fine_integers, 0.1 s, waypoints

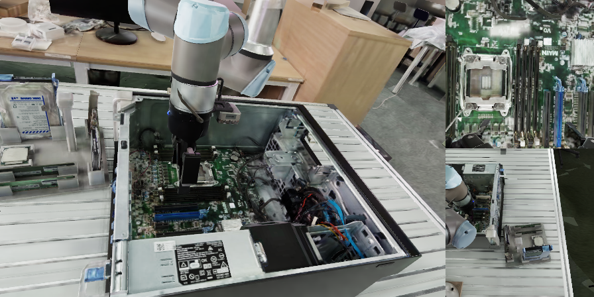R 392 -107 76, 13 0 -99, 99 -1 13, 87. Camera 763 -214 491, -70 34 -63, 25 94 23
39151,-10725,7584,21668,21370,1386,8669

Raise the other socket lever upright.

41717,-11187,3984,21502,21205,1678,8663
